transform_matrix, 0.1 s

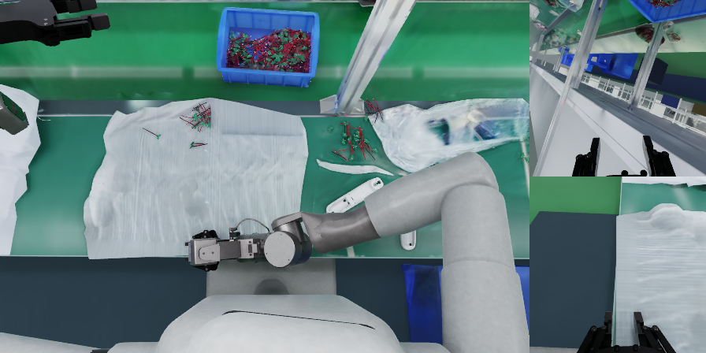R 155 190 19, -4 85 -53, 100 5 0, 25. L 460 246 447, 43 -83 -35, 76 54 -36, 51. Camera 152 13 854, 21 1 -98, 1 -100 -1
right matrix: -0.026 0.999 -0.041 0.155 0.528 0.049 0.848 0.190 0.849 0.001 -0.529 0.019; gripper: 0.025
left matrix: -0.488 0.759 0.431 0.460 0.108 0.542 -0.833 0.246 -0.866 -0.360 -0.346 0.447; gripper: 0.051

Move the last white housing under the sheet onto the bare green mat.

right matrix: -0.026 0.999 -0.041 0.159 0.528 0.049 0.848 0.189 0.849 0.001 -0.529 0.030
left matrix: -0.487 0.760 0.431 0.460 0.109 0.542 -0.833 0.246 -0.866 -0.360 -0.347 0.447; gripper: 0.052
